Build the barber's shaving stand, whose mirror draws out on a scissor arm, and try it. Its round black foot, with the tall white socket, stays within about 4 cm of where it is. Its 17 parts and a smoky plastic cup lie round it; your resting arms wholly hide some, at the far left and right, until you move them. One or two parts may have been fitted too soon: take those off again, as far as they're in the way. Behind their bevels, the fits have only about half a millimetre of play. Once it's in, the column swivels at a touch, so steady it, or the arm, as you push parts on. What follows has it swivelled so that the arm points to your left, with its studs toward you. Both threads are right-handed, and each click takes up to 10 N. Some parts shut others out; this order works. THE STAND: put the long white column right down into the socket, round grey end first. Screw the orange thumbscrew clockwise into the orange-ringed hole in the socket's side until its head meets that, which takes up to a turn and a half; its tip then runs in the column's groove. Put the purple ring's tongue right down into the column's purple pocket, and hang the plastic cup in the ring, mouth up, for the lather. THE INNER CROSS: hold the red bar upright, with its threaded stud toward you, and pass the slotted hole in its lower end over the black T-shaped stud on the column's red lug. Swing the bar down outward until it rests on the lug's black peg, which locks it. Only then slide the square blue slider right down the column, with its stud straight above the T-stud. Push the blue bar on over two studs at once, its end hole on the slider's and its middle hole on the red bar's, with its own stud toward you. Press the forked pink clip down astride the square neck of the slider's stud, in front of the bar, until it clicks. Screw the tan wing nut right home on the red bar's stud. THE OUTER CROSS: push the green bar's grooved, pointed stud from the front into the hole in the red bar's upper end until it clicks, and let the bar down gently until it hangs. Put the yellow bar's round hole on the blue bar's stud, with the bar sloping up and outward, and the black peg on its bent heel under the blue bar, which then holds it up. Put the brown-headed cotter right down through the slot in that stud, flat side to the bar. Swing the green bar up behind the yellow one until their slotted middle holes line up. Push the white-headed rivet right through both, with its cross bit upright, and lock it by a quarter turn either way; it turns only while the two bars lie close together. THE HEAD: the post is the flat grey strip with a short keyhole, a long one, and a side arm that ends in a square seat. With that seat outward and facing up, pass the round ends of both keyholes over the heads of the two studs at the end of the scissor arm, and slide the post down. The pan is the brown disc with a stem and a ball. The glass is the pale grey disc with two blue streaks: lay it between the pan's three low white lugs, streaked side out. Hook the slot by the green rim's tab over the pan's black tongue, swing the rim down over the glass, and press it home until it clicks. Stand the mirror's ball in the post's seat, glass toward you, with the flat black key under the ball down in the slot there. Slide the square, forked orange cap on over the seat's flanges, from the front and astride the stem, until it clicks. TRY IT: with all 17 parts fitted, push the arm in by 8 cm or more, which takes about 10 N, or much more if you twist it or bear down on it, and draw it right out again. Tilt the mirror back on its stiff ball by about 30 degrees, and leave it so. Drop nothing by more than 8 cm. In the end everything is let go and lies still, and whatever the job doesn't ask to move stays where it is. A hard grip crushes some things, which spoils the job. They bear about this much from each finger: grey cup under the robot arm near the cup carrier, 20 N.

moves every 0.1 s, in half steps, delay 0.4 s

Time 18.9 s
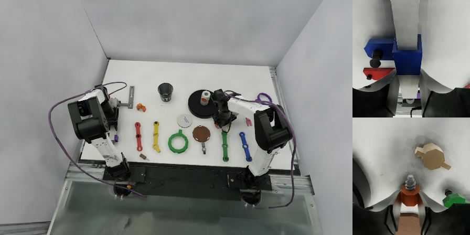C562 R558728366520597513551501414025 L412728358501600493599500510028

R506502502
R506502502
R506502504
R506502504
R506502502
R506502502
R506502504
R500500502502498500490 L500480500
R494498500502496502490 L500462500
R494498500502496502521 L500432502
R498498500500496500521 L500404502
R498500500500496500520 L498408508
R494482494 L502394506508500502490
R490462493 L510388499506500502490
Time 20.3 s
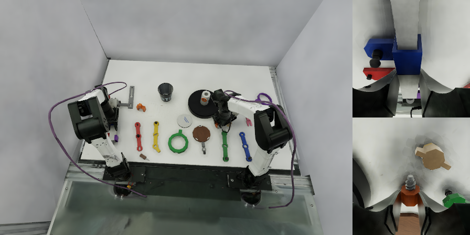C562 R558728366520597513551501414025 L412728358501600492599500510028

R492444492502494502500 L536394506514500501490
R496424492504492502500 L559402515524500501490
R500410496508492502500 L583416519530502500490
R500416498510492503500 L571434516526498499490
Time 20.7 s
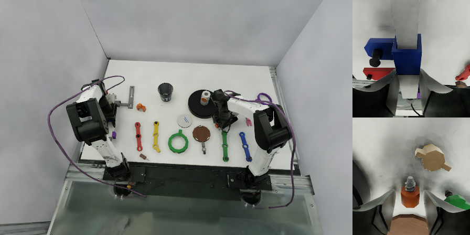C562 R558729366520597513551500414045 L412718359501600492599500510028

R524406497514478499500 L583432523530494496490
R548400491514464495500 L596426531536492496490
R569388488518452491500 L616410538544494496490
R585384485519448489500 L631394545552494495490
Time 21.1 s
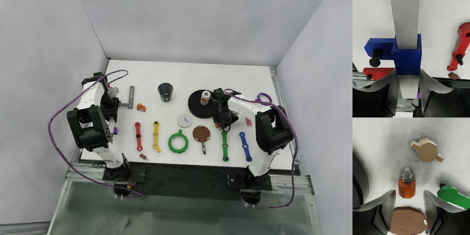C562 R558724364521597512552499415045 L418707362499600502600501505028

R591390481517446485500 L625384551558492495490
R591402475513444481500 L620380561560488495490
R589410471511442479500 L616378566562486495490
R589410473511440481500 L614376568562486495490
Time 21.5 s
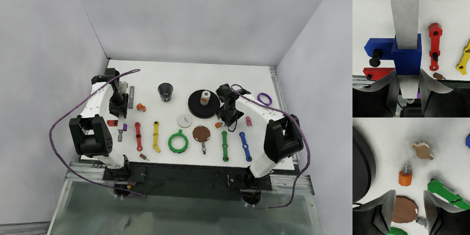C562 R562711365520595523563505423045 L433699364499599514600501501028

R587404473513438481500 L612374570564486492490
R581400475515438485500 L612368572566486492490
R571396480517434487500 L612368574568486490490
R565388488519432489500 L614372576566486490490
